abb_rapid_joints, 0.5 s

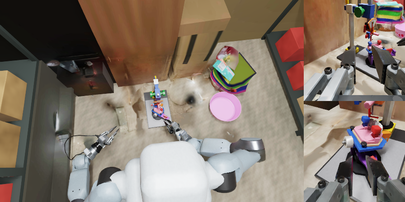R joints -43 41 -61 94 42 21 30, 366 -76 145, 74 50 -45, 55 -83 -1, 19. L joints -79 53 139 -87 -38 -31 56, 315 263 285, 66 -74 -11, -75 -67 0, 22. Camera 51 38 1493, 34 -2 -94, -11 -99 -1
T_ROB_R: MoveAbsJ [-42.9,40.7,-61.3,94.0,42.4,21.3,29.6], vmax, fine, tool0;
T_ROB_R: g_MoveTo 19.1;
T_ROB_L: MoveAbsJ [-79.1,52.7,139.4,-87.3,-37.6,-31.4,56.1], vmax, fine, tool0;
T_ROB_L: g_MoveTo 22.4;

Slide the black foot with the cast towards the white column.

T_ROB_R: MoveAbsJ [-40.5,36.1,-64.4,84.4,41.3,29.1,11.2], vmax, fine, tool0;
T_ROB_R: g_MoveTo 19.3;
T_ROB_L: g_MoveTo 23.1;
